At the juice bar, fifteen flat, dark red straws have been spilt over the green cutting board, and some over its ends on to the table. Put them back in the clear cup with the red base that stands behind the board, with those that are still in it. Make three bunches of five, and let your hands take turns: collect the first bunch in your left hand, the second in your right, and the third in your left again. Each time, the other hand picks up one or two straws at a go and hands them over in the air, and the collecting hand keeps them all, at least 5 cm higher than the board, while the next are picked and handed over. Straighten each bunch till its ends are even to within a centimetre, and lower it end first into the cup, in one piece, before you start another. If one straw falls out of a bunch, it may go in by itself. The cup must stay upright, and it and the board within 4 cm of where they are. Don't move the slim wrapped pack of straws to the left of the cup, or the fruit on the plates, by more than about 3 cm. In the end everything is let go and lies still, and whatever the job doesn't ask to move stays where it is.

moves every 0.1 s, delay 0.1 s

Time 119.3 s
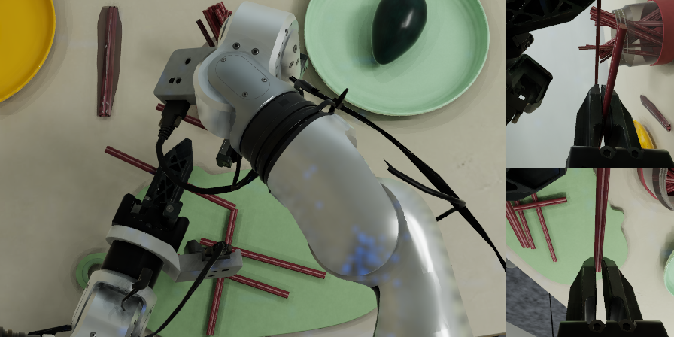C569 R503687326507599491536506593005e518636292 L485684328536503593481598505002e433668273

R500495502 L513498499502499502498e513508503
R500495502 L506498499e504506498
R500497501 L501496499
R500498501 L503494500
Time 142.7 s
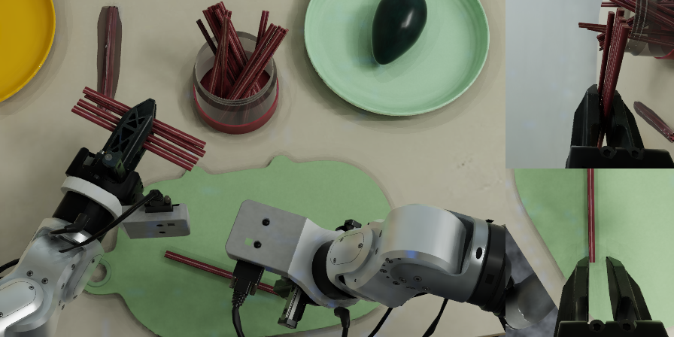C569 R505700299459590514534500594014e562651281 L475684337545502589499600498005e427665267

R502504496
R502504496
R502504495
R502504497
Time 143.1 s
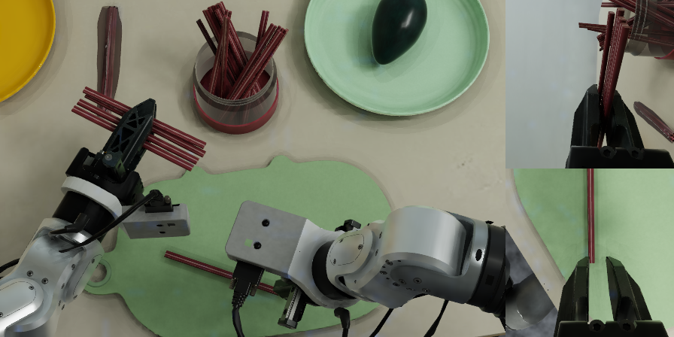C569 R505700299459590514534500594014e562651281 L475684337545502589499600498005e427665267

R501502498
hold
hold
hold
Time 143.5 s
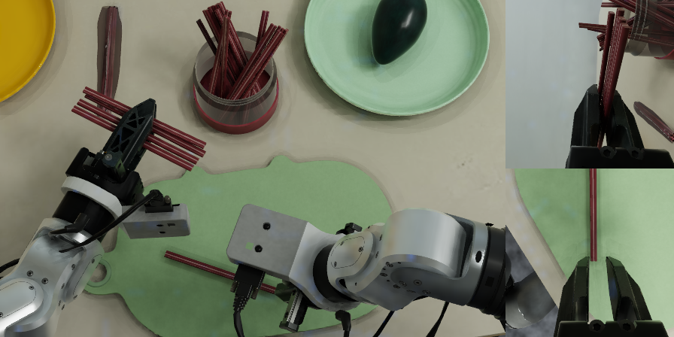C569 R505701298460591514534501594014e561650281 L475684337545502589499600498005e427665267

hold
R496488506
R493475513500501500500
R486463528500504500500
R481459537499506500500
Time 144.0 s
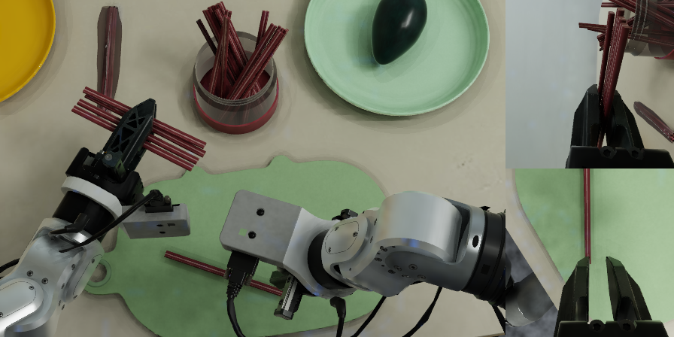C569 R503696302460591514533500594014e559648284 L475684337545502589499600498005e427665267

R477461545499508500500
R476465548499509500500
R476474548499508500500
R478482547500508499500
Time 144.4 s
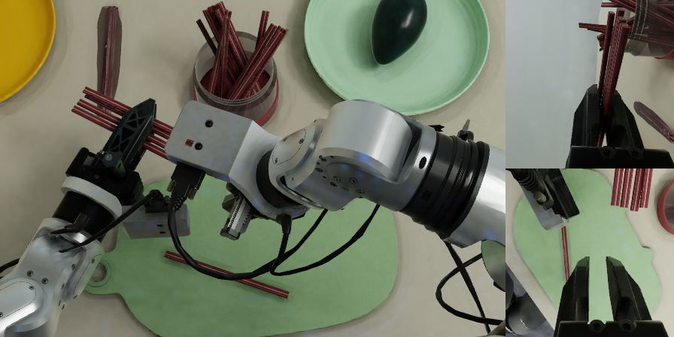C569 R493682315461591516538501592014e546639291 L475684337545502589499600498005e427665267

R481492539501506499500
R482498532502505500500
R492500521503503500500
R499497513503502500500
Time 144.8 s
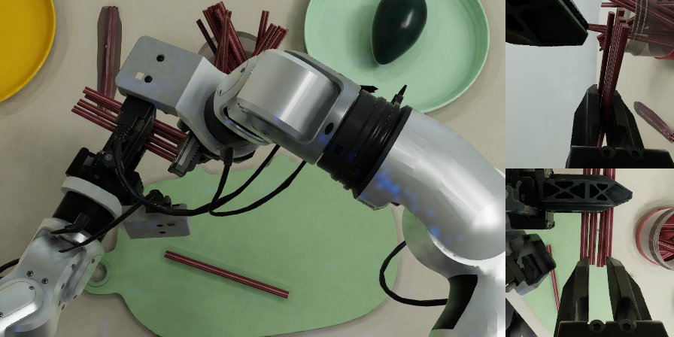C569 R484680326462591516543502590014e533635294 L475684337545502589499600498005e427665267

R502495507
R501495506
R501495505
R501495505
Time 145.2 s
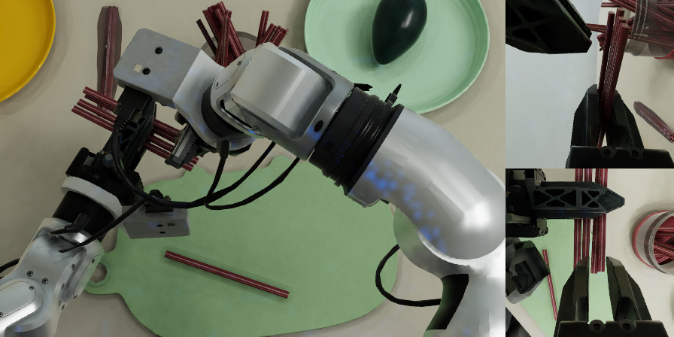C569 R484680327462591517544502590014e532635294 L475684337545502589499600498005e427665267

R500497503
R500498502
hold
hold
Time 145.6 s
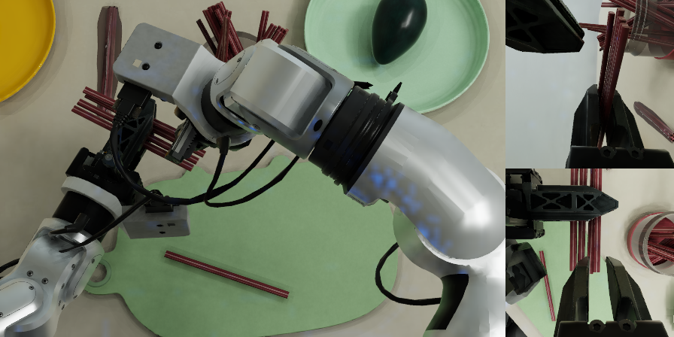C569 R484679328462591519544500590014e532635294 L475684337545502589499600498005e427665267

hold
R500503500500501500500
R499507499
R498510498
R497510496498500501500
R496508496
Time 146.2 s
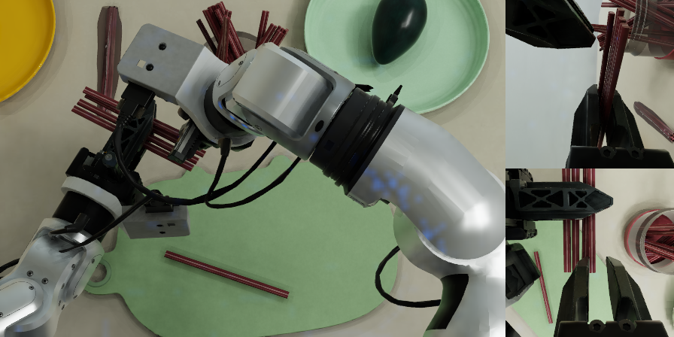C569 R485681329463591520546499589014e532636294 L475684337545502589499600498005e427665267

R496507496
R496504496
R497503496
R497502496498500501486
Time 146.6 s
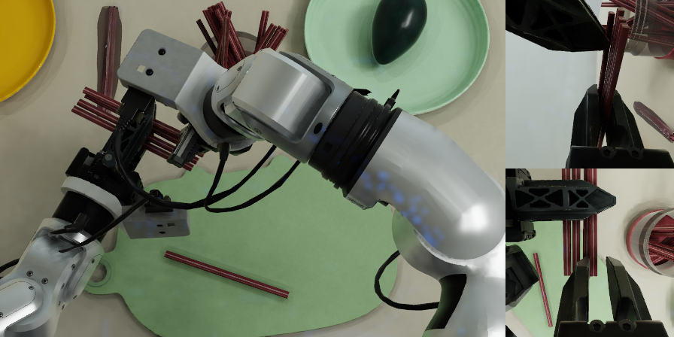C569 R484683329463591520546499589014e532637294 L475684337545502589500600498005e427665267

R497502496498500501486
R499501498
R499501498
R499501498
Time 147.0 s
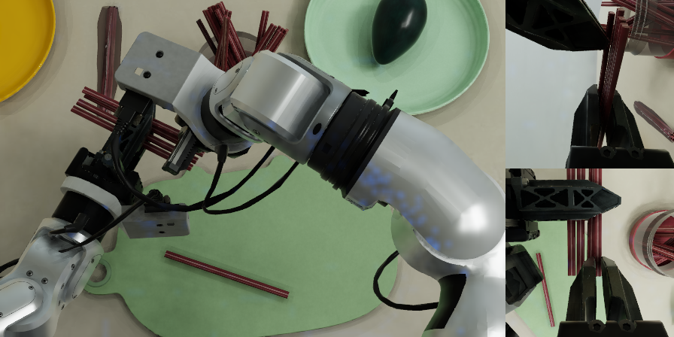C569 R484683328463591519545500589005e532637294 L475684338545502589499600498005e427665267

R499501499
R500500500
hold
hold
hold
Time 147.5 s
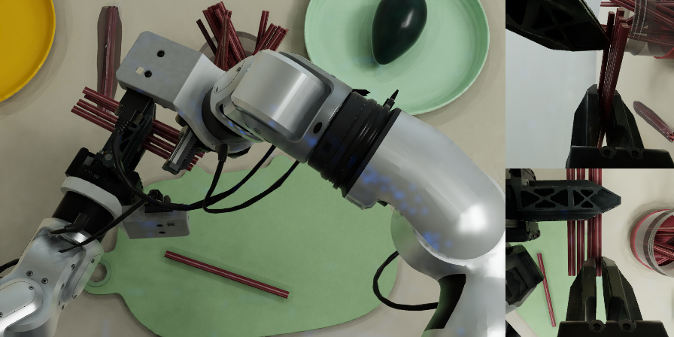C569 R484683328462591519546501589005e532637294 L475684337545502589499600498005e427665267

hold
L500500500500500499514
L500500500500500499514
L500500500500500500510
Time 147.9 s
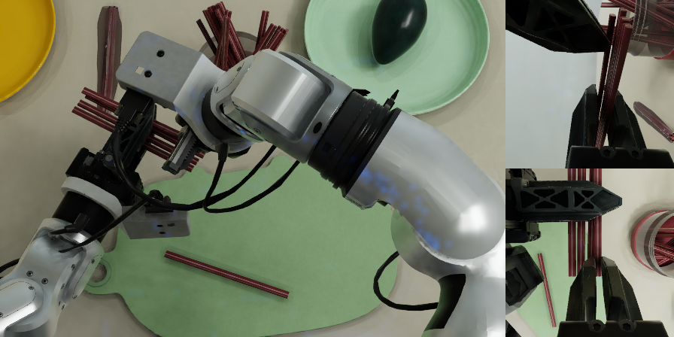C569 R484683328462591518545501589005e532637294 L475684337545502589500600498012e427665267

L498501501
L498501501
L498501500
hold
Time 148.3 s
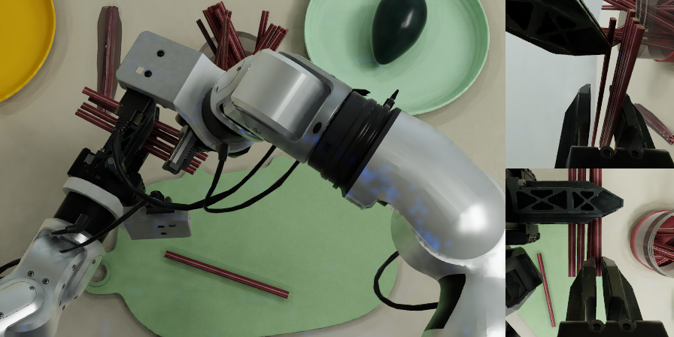C569 R484683328462591518545501589005e532637294 L475684337546502589500600498017e427665267

R502500502
R503499505
R502499504499500498496
R501499502498501496496
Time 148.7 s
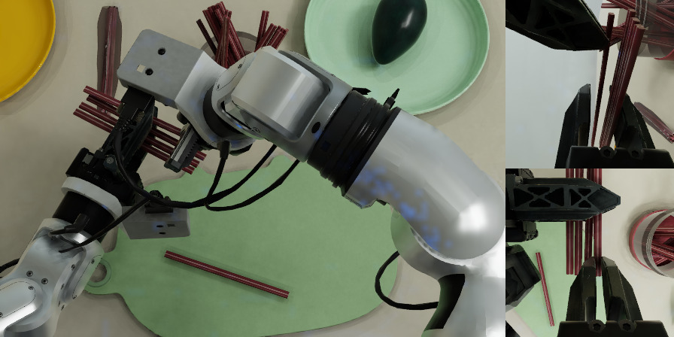C569 R484683329463591518545501589005e531636294 L475684337545502589500600498017e427665267

R501500500497502495496
R503501500496502495496
R503502500497502496496
R503502501
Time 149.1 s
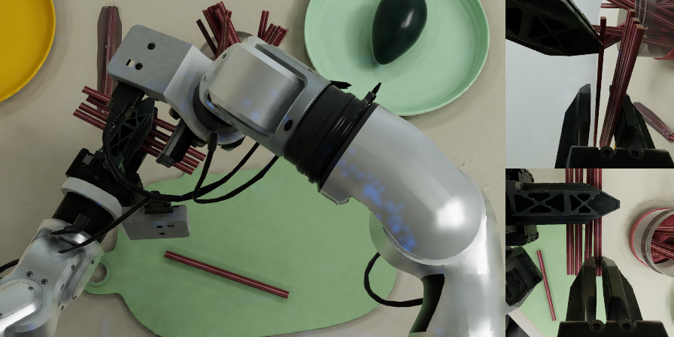C569 R484682329467593516545501589005e527635294 L475684337545502589500600498017e426665266

R503501501
R503500501
hold
hold
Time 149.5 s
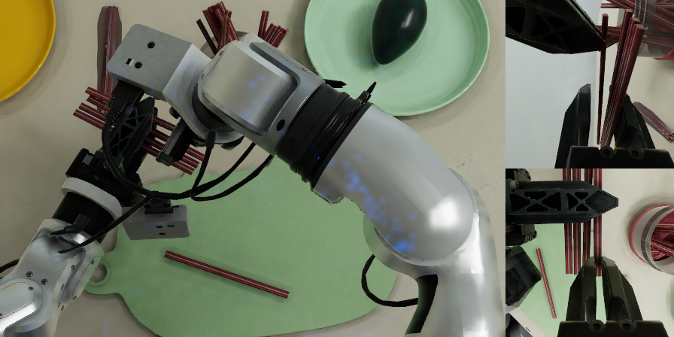C569 R484683329469594515546501589005e526634293 L475684337545502589500600498017e426665266

hold
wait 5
L500500500500500500489
R501500499 L500500500500500500489
L500500500500500500495
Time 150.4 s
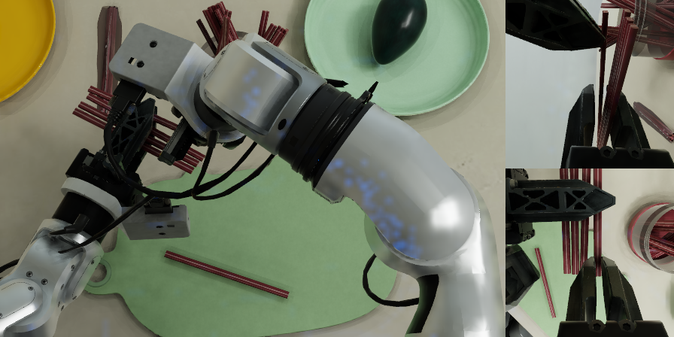C569 R485683329469594515546501589005e526634293 L475684337545502589500600498008e426665266

hold
R498501497
R497501495
R497501496
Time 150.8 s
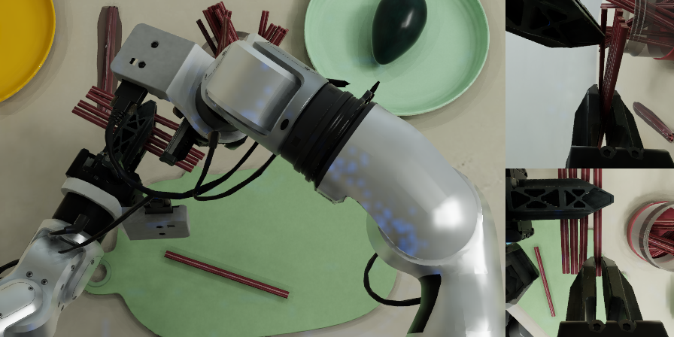C569 R485683329469594516547500588005e527634293 L475684337545502589500600498004e426665266

R498501497
R499501498
R499501498
R499501498
hold
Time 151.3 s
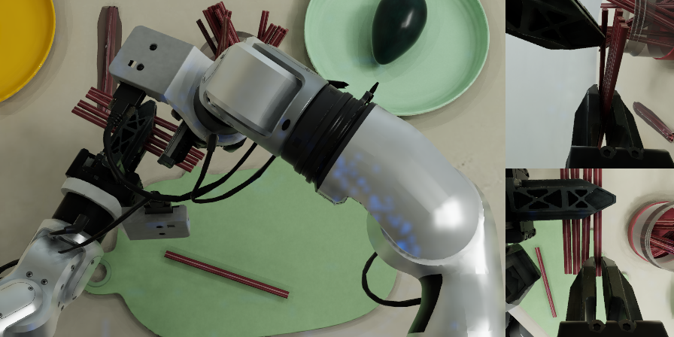C569 R485683328469594516547500588005e527634294 L475684337545502589500600498004e426665266

hold
R500500499500500501514 L500500500500500500495
R500500500500500500509 L500500500500500500495
R500497500500500500505
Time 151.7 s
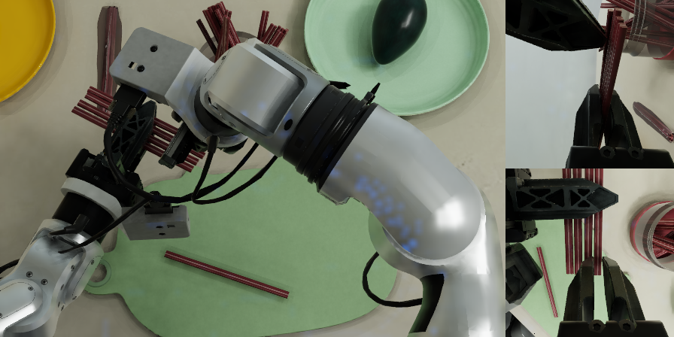C569 R485683328469594515547501588011e527635294 L475684337545502589500600498003e426665266

R500495501
R507488498
R513481495
R521487478501498501500
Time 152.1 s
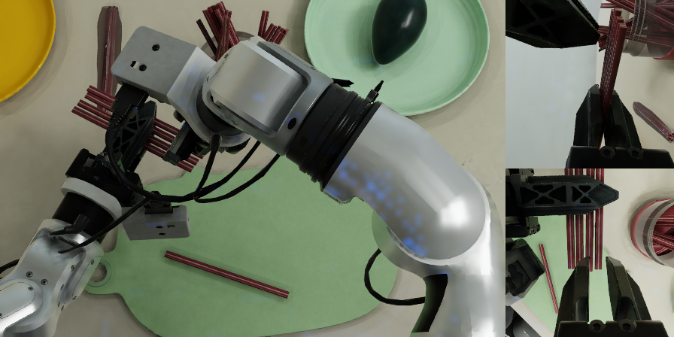C569 R486681327469594515547502588014e530634293 L475684337545502589500600498002e426665266

R527498462501496501500
R528516446501492504500e561519486
R526526440503488505500e561521477
R519536442503487506500
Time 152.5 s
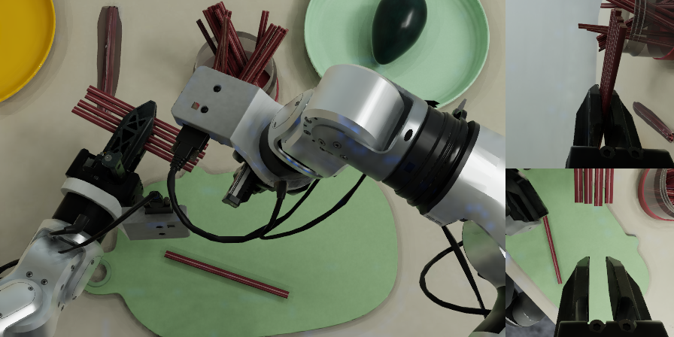C569 R499683316468593516546501589014e546638291 L475684337545502589500600498002e426665266

R513542446503486506500
R505535465504490505500
R501529482506494504500
R496516493504497502500
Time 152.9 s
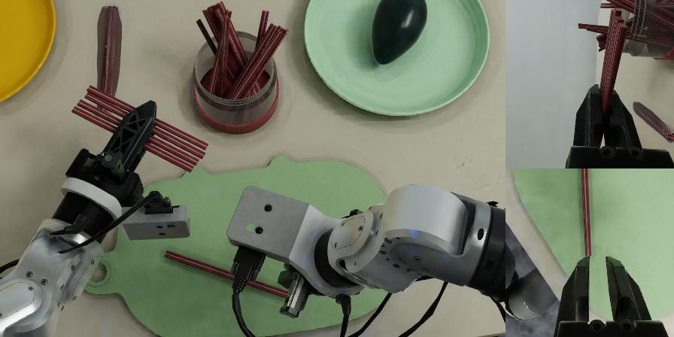C569 R506698299462592512535503593014e561647282 L475684337545502589500600498002e426665266

R499507498
hold
hold
hold
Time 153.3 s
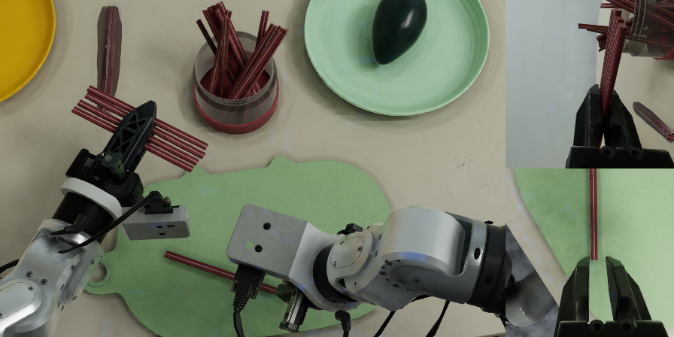C569 R506701298461591513534501594014e562650281 L475684337545502589500600498002e426665266

R497506499501499501505
R495512500500499501505
R494516501
R496517502
R498515501
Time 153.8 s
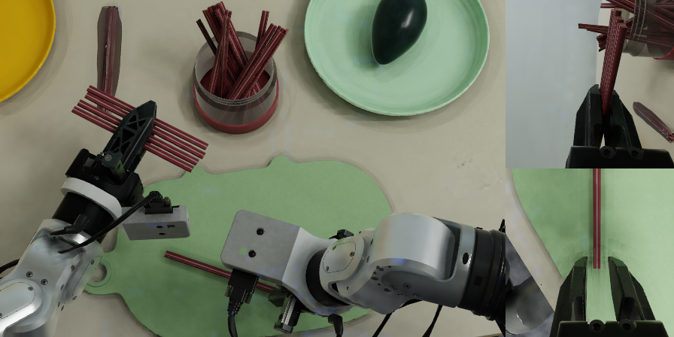C569 R504705298460591513533501594018e561653282 L475684337545502589500600498002e426665266

R498512501
R499507501
R500503500
R501502499500500499482
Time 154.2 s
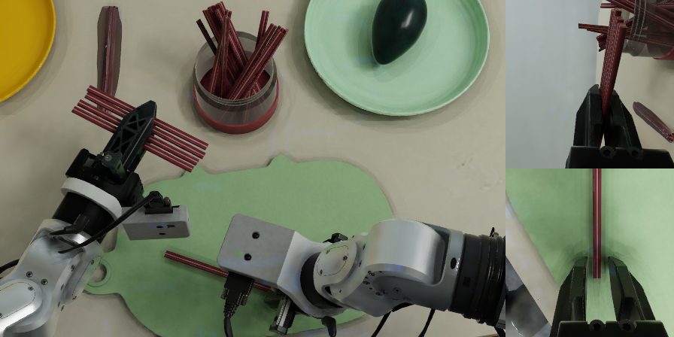C569 R503708299460590514533501594018e560655282 L475684337545502589500600498002e426665266

R501502499500500499482
R501502498499500499494
R501502498
R501494498
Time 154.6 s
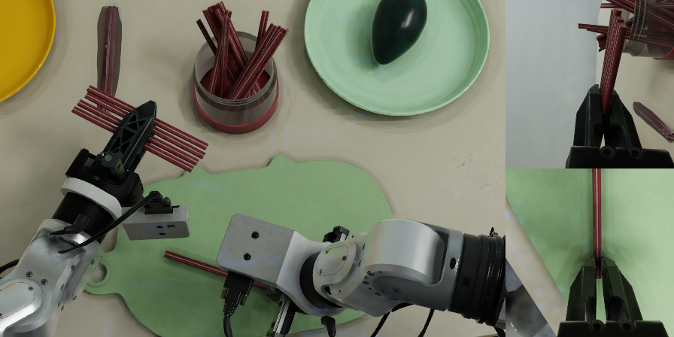C569 R503708299460590514533500594005e559655282 L475684337545502589500600498002e426665266

R501487498
R501474512
R499465527
R500463548499506499496
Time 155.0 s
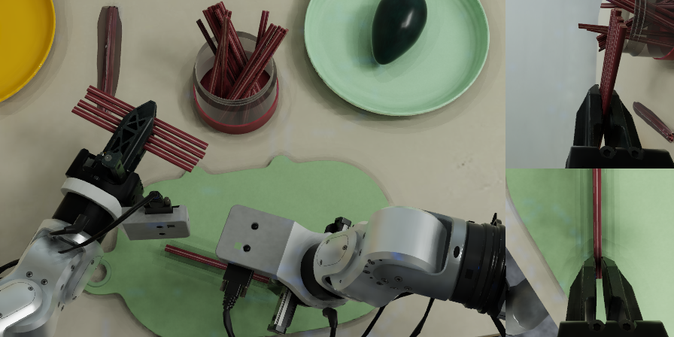C569 R503702301461591513533500595005e558651284 L475684337545502589500600498002e426665266

R500466560498510497496
R497469570499512497496
R497472572499512496496
R488476563499509497496
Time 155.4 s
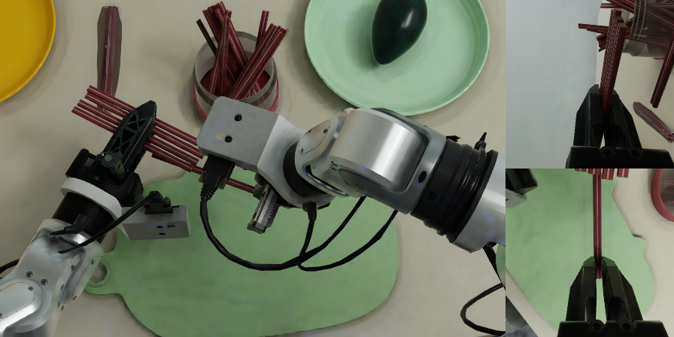C569 R500690320464592514539501592005e548641290 L475684337545502589500600498002e426665266

R480478555501506498496
R478486530501505499496
R480490513502504499496
R489493502501503499496
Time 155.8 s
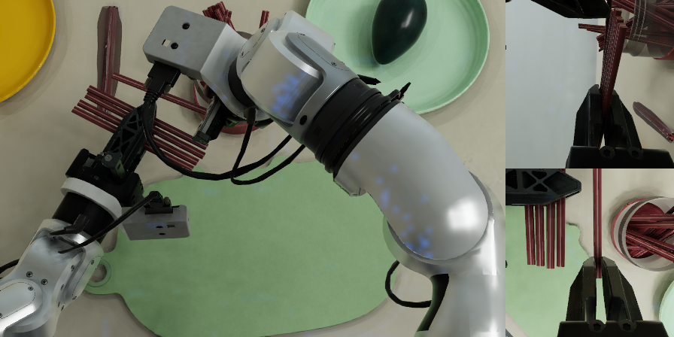C569 R490684334466593514543502590005e529636294 L475684337545502589500600498002e426665266

R495494502
R501495503
R500495503
R500495503
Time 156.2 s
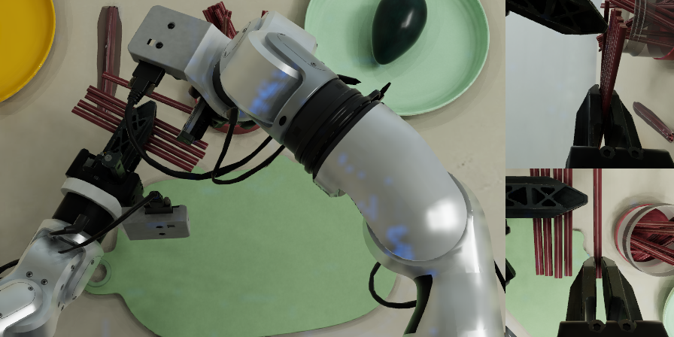C569 R488684334467593514544502590005e526635294 L475684337545502589500600498002e426665266

R500495503
R500497502
hold
hold
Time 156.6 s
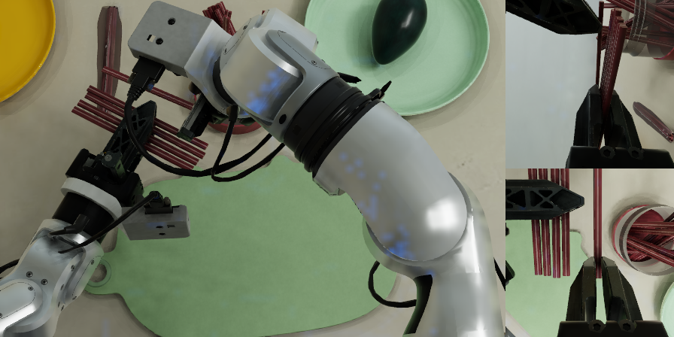C569 R488683334467593516545501589005e525635293 L475684337545502589500600498002e426665266

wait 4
R500501498500502498496 L500500500500500500517
R500502496500503495496 L500500500500500500517
R497502491500503496496 L500500500500500500512
R494501488
R494500488
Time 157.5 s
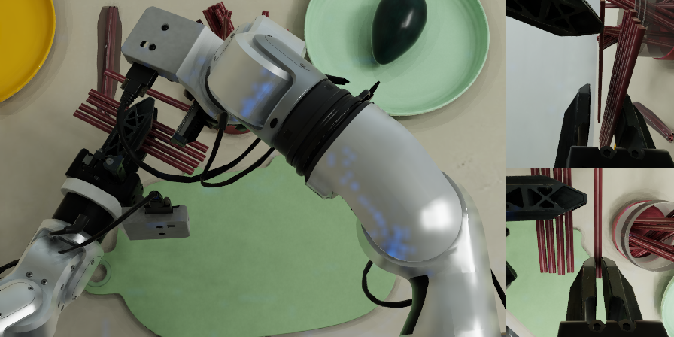C569 R487683333472594518547498588005e525635293 L475684337545502589500600498018e426665266

R495502489
R497502493
R499501496
R499501498
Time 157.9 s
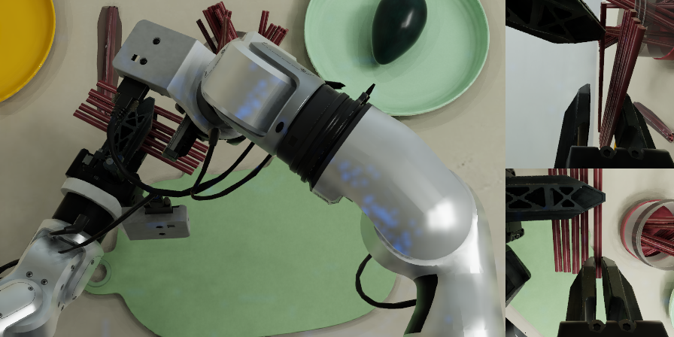C569 R486683330472594518548498588005e526635294 L475684337545502589500600498018e426665266

hold
hold
R499502498 L500500500500500500489
R498502498 L500500500500500500489
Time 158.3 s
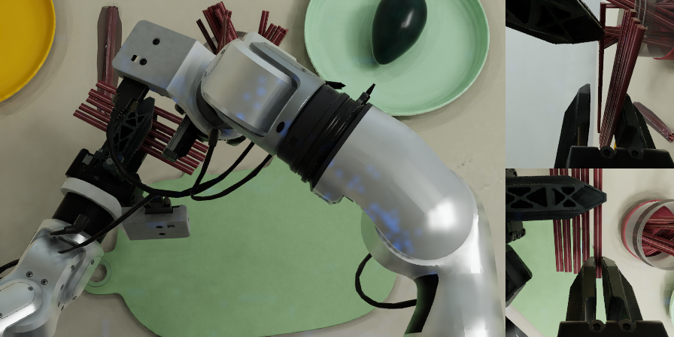C569 R486683330472594518548498588005e526635294 L475684337545502589500600498015e426665266

R498501498499500500514 L500500500500500500487
R499501499499500500509 L500500500500500500494
R500499499499500500505
R501496500
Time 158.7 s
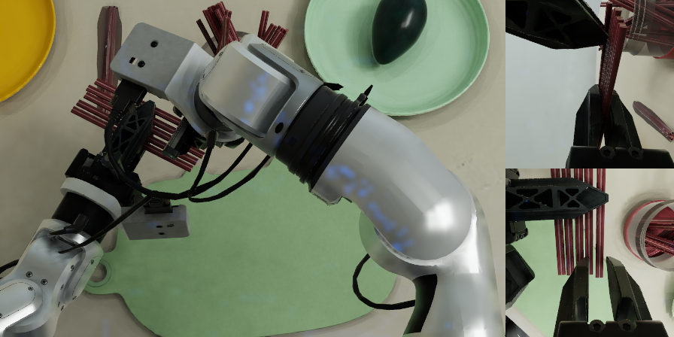C569 R485683330471594517548499588014e526635294 L475684337545502589499600498002e426665266

R507489497
R513482494
R524483489
R531487486
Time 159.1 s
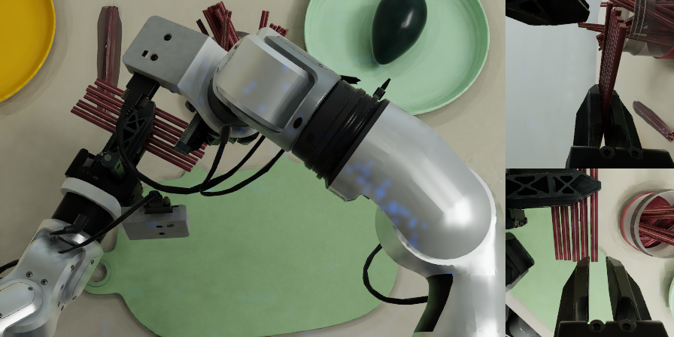C569 R489679329472594517549499587014e531633293 L475684337545502589499600498002e426665266

R545493483e550491488 L503488502498500497498
R554498481e555491481 L506476505496501495498
R559503480499497500500 L511474508485503484498
R558506480499495500500 L514479510475506474498
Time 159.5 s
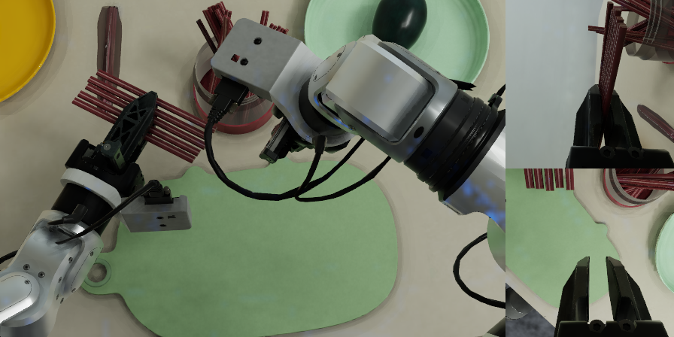C569 R508676325472594518551499586014e548630288 L476679338546504589504600494002e426663267

R562507484500496499500 L516485509469508467498
R562507485501496499500 L515487510468508465498
R557508487500497499500 L512491512467507465498
R552508489500497499500 L512491513467507464498
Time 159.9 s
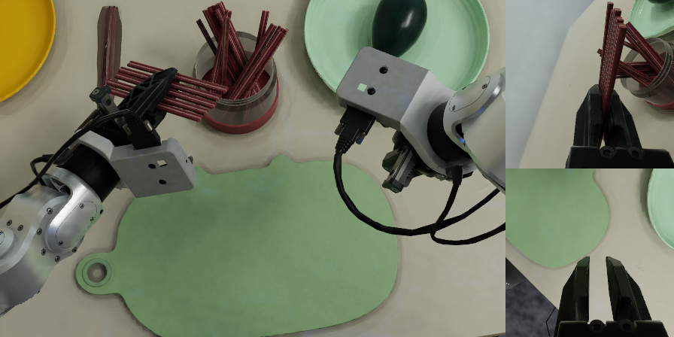C569 R532677320471594518550499587014e564629276 L482675341557514581537584459002e427662270

R542507492500497499500 L512492513467507464498
R536505494 L512492514467507465498
R520503497 L512493514467507465498
R509502500 L513494515467506465498
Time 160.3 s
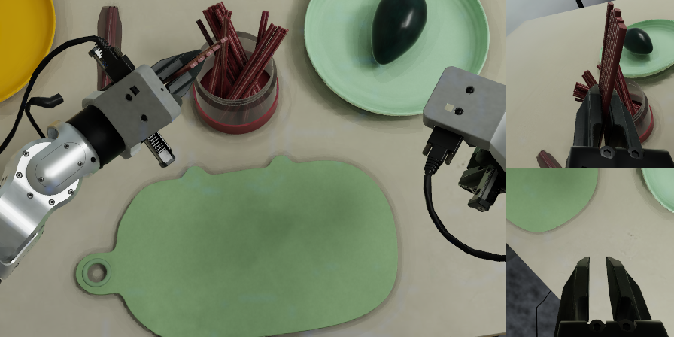C569 R546679317470594517548499587014e570630268 L488674345571517569559539430002e432664275

R502502500 L515496517468506467498
R503502500 L517498518470506469498
R502502500 L517501519479503478498
R502502500 L517504518487501487498
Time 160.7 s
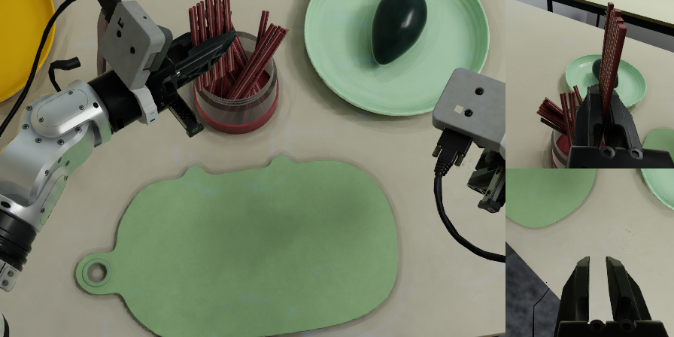C569 R547679317470594517548499588014e570630267 L495673350581509558559489420002e441666281

L509503513495500495498
L503500507
L499498502
L502497500
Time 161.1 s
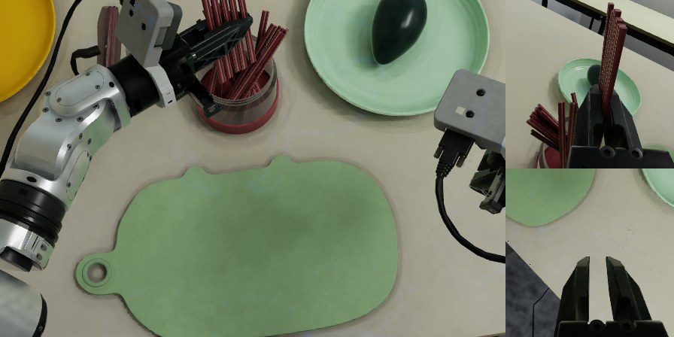C569 R548680317471594517548499588014e571630267 L498674354581507558558478422002e447665285

L503496500
L503496500
L502498500
hold
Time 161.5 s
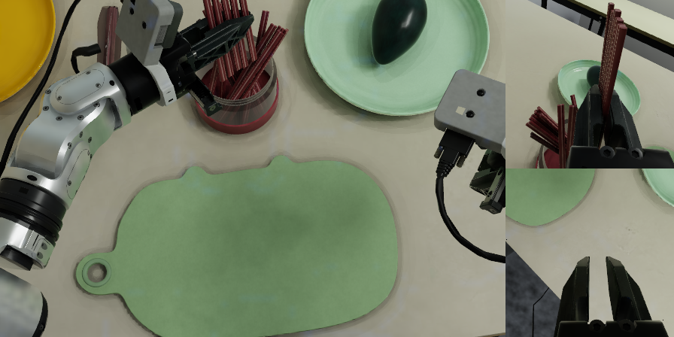C569 R548680317471594517548499588014e571630267 L498674354581507558557478421002e448665285

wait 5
L502502500
L503505500
L503505500
L501507499
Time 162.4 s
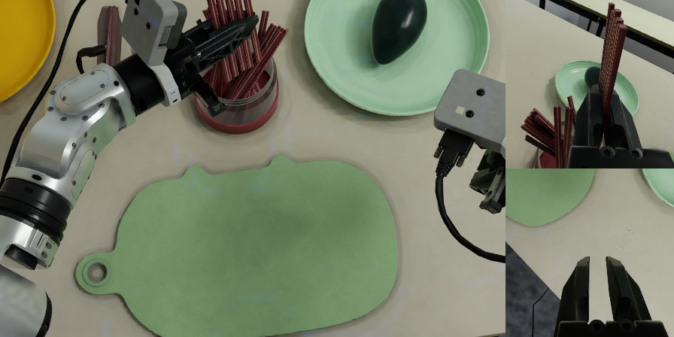C569 R548680317471594517548499588014e571630267 L500674354582506557557477421002e449665285

L500509499
L500511498
L500513498
L500513498
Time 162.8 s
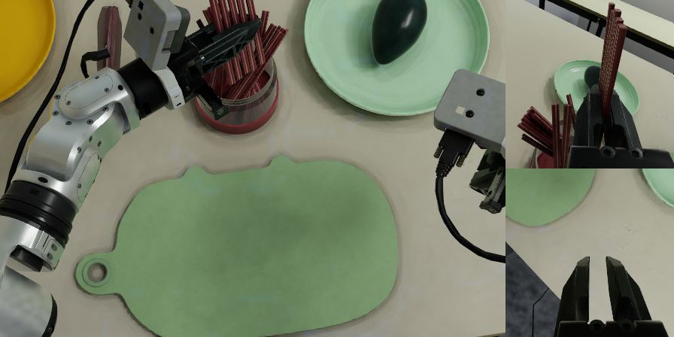C569 R548680317471594517548499588014e571630267 L500676354582505557557477421002e449666285

L500512498
L499509498
L500510498
L500511498
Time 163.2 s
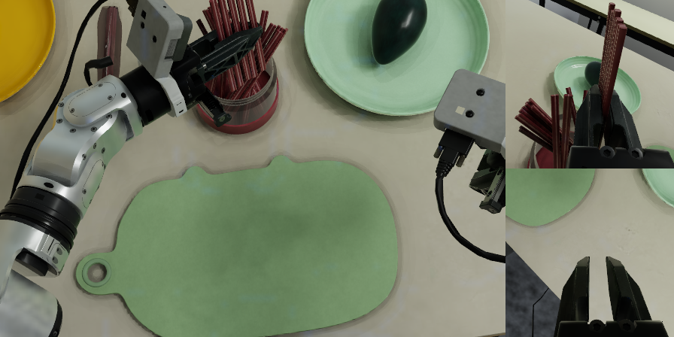C569 R548680317471594517548499588014e571630267 L500678354582505557557477421002e450667285

L500513498
L499513498
L500513497
L500513497
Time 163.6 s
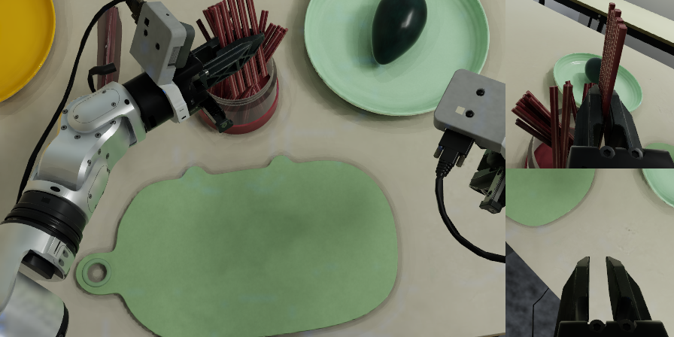C569 R548680317471594517548499588014e571630267 L501681353582505557557477421002e451668284

L500511497
L500511498
L500512497
L500513497
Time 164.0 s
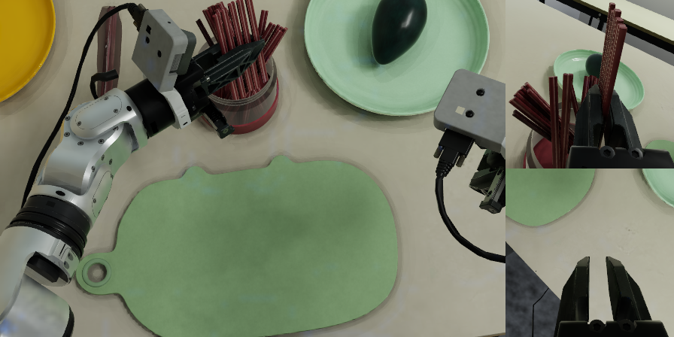C569 R548680317471594517548499588014e571630267 L501683353582505557557477421002e452669284

L500512497
L500509498499500501515
L500507498499500501515
L500506498499500502511
